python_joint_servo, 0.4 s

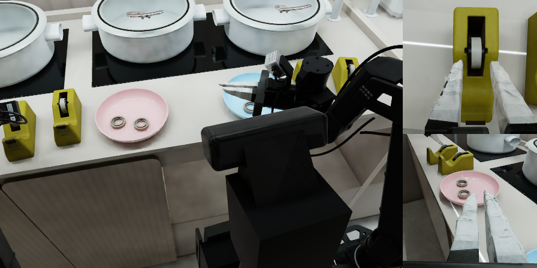R joints 15 110 -34 -77 42 0, 376 -108 174, 52 85 0, 85 -52 -1, 10. L joints 9 122 -89 13 -8 6, 516 402 87, 69 1 -73, 1 -100 0, 28. Camera -124 101 658, 61 -18 -77, -28 -96 0
right.servo_j([0.267, 1.918, -0.594, -1.338, 0.738, -0.005])
right.gripper.move(0.010)
left.servo_j([0.157, 2.130, -1.545, 0.227, -0.133, 0.107])
left.gripper.move(0.028)

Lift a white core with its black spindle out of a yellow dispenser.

right.gripper.move(0.009)
left.servo_j([0.158, 2.149, -1.529, 0.199, -0.135, 0.111])
left.gripper.move(0.027)
